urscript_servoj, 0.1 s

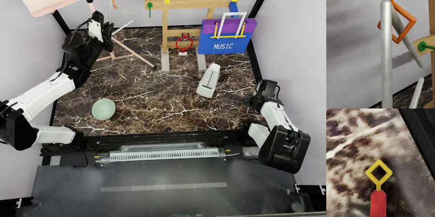R joints -17 50 15 -24 3 4, 195 -477 15, 45 -22 -86, -43 -90 0, 12. L joints -30 75 55 22 -5 12, 393 188 355, 90 -43 4, -42 -89 -20, 8. Camera -189 -3 878, 38 -1 -92, -4 -100 -1
servoj([-0.3052, 0.8813, 0.2548, -0.4105, 0.0479, 0.0782]) # right
rq_move(222) # right
servoj([-0.5209, 1.3103, 0.9645, 0.3883, -0.0815, 0.2090]) # left
rq_move(233) # left

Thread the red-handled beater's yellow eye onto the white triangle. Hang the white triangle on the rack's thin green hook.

servoj([-0.3052, 0.8811, 0.2547, -0.4105, 0.0491, 0.0782]) # right
rq_move(255) # right
servoj([-0.5025, 1.2969, 0.8922, 0.5478, -0.0587, 0.1449]) # left
rq_move(255) # left
